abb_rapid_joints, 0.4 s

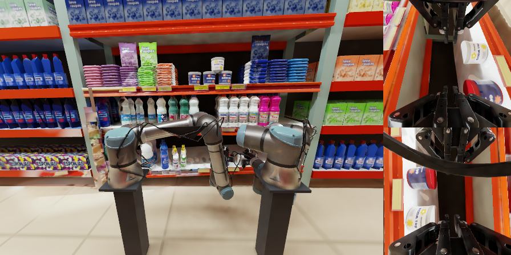R joints 43 7 126 -306 -40 86, 475 -361 -208, 99 6 -9, 9 -3 100, 16. L joints 16 -6 83 -249 -42 -97, 510 -234 -205, 90 -43 -9, -9 3 -100, 15. Camera -559 14 277, 97 4 -25, 4 -100 -2
T_ROB_R: MoveAbsJ [43.4,7.2,126.3,-305.7,-40.1,86.1], vmax, fine, tool0;
T_ROB_R: g_MoveTo 15.8;
T_ROB_L: MoveAbsJ [15.8,-6.3,83.3,-248.9,-41.6,-96.7], vmax, fine, tool0;
T_ROB_L: g_MoveTo 14.9;

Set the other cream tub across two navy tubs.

T_ROB_R: MoveAbsJ [40.5,8.9,123.1,-300.8,-37.3,84.0], vmax, fine, tool0;
T_ROB_R: g_MoveTo 15.1;
T_ROB_L: MoveAbsJ [16.5,-2.8,77.7,-244.9,-43.0,-97.9], vmax, fine, tool0;
T_ROB_L: g_MoveTo 15.5;
